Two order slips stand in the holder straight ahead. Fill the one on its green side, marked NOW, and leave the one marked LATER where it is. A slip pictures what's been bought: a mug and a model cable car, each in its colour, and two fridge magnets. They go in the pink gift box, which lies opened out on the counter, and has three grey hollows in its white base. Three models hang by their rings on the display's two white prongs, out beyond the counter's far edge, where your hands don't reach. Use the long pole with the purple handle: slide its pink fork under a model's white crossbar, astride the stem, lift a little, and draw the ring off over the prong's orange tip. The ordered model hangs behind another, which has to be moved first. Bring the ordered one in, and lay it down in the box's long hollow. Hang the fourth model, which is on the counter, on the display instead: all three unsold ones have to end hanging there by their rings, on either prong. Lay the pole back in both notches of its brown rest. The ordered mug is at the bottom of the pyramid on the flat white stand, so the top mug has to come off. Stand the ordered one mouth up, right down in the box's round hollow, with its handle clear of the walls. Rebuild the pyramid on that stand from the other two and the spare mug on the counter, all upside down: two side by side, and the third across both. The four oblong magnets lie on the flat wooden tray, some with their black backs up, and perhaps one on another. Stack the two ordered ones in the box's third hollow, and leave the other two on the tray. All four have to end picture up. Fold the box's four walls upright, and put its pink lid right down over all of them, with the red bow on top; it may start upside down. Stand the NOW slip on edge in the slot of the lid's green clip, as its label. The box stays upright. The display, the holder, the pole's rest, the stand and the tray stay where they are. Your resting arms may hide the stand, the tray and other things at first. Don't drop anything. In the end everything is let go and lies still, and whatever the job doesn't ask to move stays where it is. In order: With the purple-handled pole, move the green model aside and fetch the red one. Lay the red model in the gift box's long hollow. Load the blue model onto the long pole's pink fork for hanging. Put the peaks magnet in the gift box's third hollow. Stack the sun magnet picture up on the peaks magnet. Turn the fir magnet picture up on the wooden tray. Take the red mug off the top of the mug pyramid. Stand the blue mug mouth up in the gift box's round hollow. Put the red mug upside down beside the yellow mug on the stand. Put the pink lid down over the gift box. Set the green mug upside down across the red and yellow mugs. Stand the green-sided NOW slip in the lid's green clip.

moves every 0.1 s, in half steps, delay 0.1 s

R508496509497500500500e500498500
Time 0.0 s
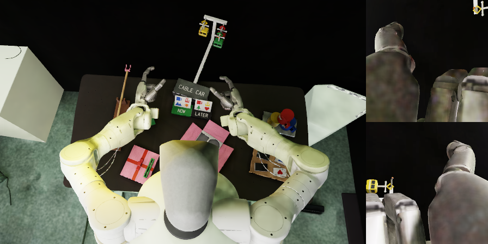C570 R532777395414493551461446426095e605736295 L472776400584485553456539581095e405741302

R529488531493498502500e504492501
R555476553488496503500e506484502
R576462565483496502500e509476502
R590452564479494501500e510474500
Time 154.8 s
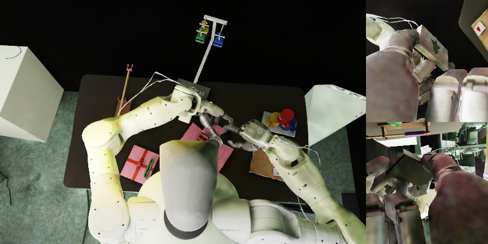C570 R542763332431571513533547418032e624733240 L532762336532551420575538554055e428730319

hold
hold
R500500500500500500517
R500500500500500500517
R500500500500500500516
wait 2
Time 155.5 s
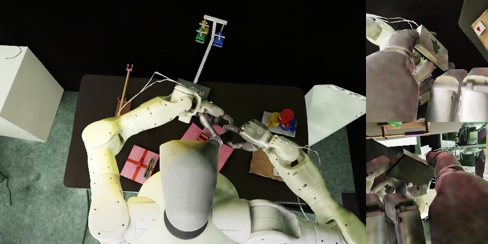C570 R542763332431571513533547418044e624734240 L532762336532551420575538554055e428730319

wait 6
R506494499e497506495
R518478499e491518483
R534462496502498501500e482530471
R547456492e479536463
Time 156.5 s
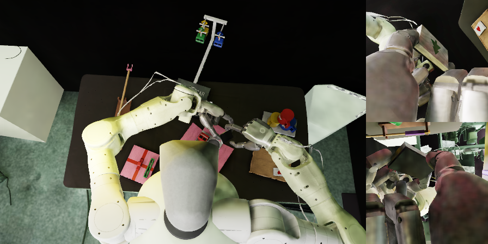C570 R545760331431571513533547418044e622736238 L532762336532551420575538554055e428730319

R550462489499502502500e477530464
R534478489e484518475
R514492496e493508489
hold
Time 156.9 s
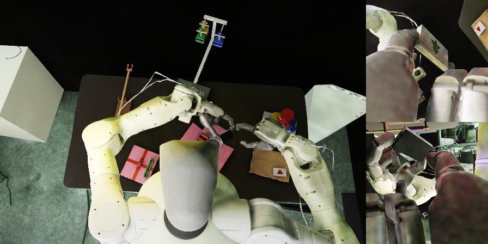C570 R553753330430570513533548418044e619741232 L532762336532551420575538554055e428730319

hold
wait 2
L500498497497500498490e498504499
L499494489485498490490e492516494
L495486478468494482490e483530486
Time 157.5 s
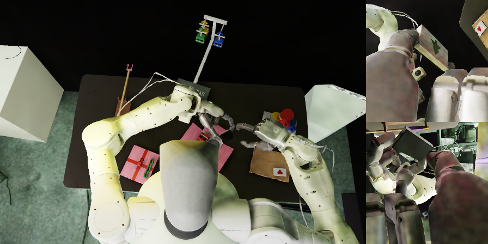C570 R553753330430570513533548418044e619741232 L531761335533548419576538553055e427731318

L487478474456490475490e473542476
L480472477447488471490e468552467
L471468485440484466490e464558459
L461466497433482462490e460560451
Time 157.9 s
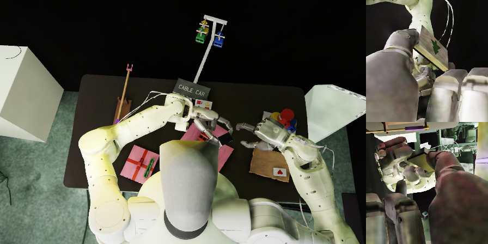C570 R553753330430570513533548418044e619741232 L528757330546509412580540546055e421741312

L450468511431478461490e458556444
L437474524431474461490e456550437
L426484536435472463490e455544434
L422496540439472467490e458536434
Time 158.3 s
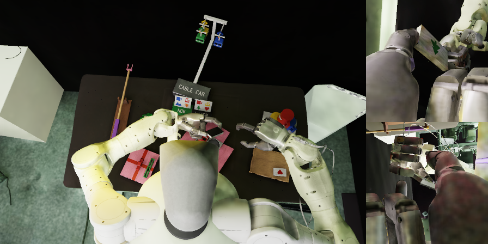C570 R553753330430570513533548418044e619741232 L517752332555452431584537540055e412752300

L424506542444472471490e464526439
L426514538451474474490e468520444
L434516532461480479490e475512455
L450516524470484486490e480506467
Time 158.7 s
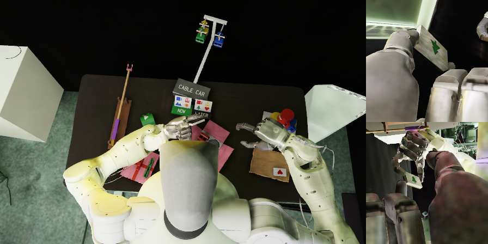C570 R553753330430570513533548418044e619741232 L502753338551420467583536542055e405757288

L470510515483490492490e488504480
L488504506494496498490e496502492
hold
hold
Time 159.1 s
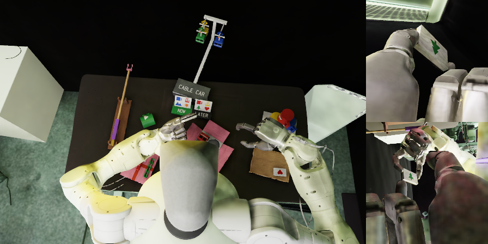C570 R553753330430570513533548418044e619741232 L497755340549415479582537543055e403758284

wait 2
L507498508495498496490e508504503
L522500530483490489490e524514511
L545504553467480484490e542522521
L563514565454478481490e557528528
